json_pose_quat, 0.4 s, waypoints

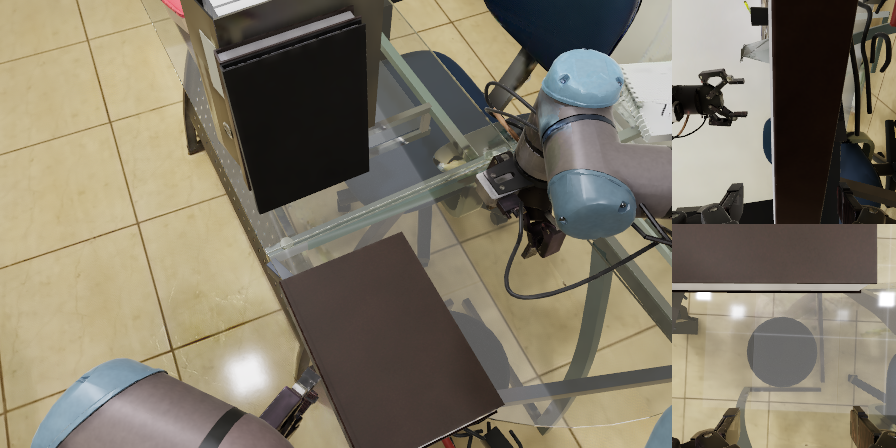R 523 -411 109, -1 1 -100, 100 3 -1, 87. L 442 -59 34, 50 -86 -8, 0 9 -100, 75. Camera 204 -3 871, 48 -19 -86, -38 -92 -1
{"right": {"position": [0.523, -0.411, 0.109], "rotation": [0.004, -0.695, -0.719, -0.001], "gripper": 0.087}, "left": {"position": [0.442, -0.059, 0.034], "rotation": [0.191, -0.176, 0.712, -0.652], "gripper": 0.075}}

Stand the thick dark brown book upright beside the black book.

{"right": {"position": [0.523, -0.412, 0.109], "rotation": [0.004, -0.696, -0.718, 0.000]}, "left": {"position": [0.454, -0.104, 0.030], "rotation": [0.190, -0.176, 0.713, -0.652], "gripper": 0.076}}
